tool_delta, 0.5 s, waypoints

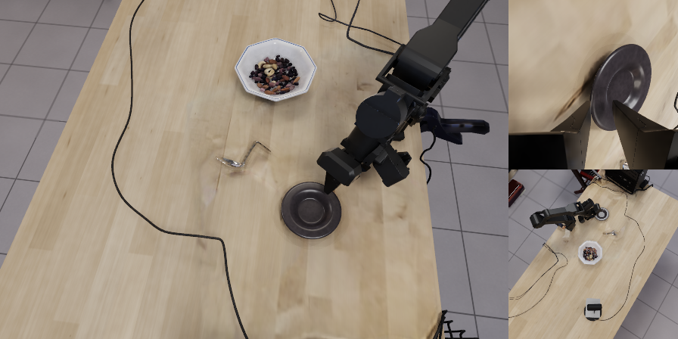R 142 564 251, -42 80 -43, -56 -60 -57, 21. Camera 597, 0 89 45, 100 0 0

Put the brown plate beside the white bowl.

R500503519502500500493
